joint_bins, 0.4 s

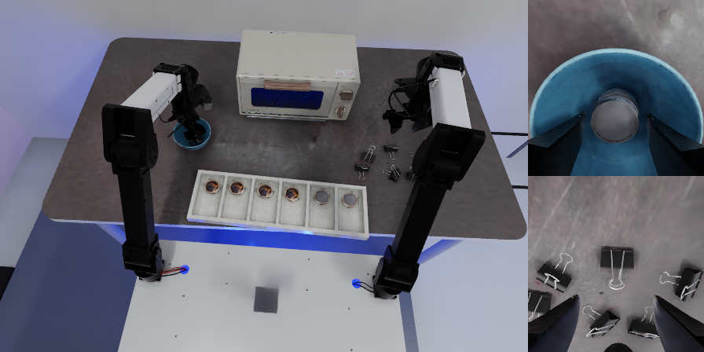R joints -10 127 123 -84 -1 -19, 432 -377 104, 1 0 -100, 16 -99 0, 58. L joints -5 122 100 -66 2 52, 415 261 50, 3 -2 -100, -84 -55 -1, 49. Camera -175 11 857, 49 2 -87, 6 -100 2

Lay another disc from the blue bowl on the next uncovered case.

128 128 128 128 128 128 170 128 129 129 128 128 128 139
